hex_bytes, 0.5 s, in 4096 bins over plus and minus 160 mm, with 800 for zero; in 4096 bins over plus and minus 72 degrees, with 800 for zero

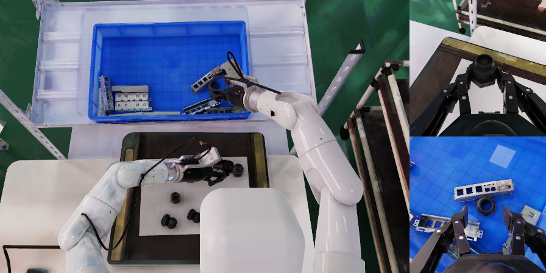R 48 1064 668, -41 68 61, 84 2 55, 54. L 81 1233 438, 72 63 29, 38 -1 -92, 40. Camera 1441, 0 91 41, 100 0 0

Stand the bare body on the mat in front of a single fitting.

6D47294FA8447938246C07FD7FE7FC81A8167A2FFF
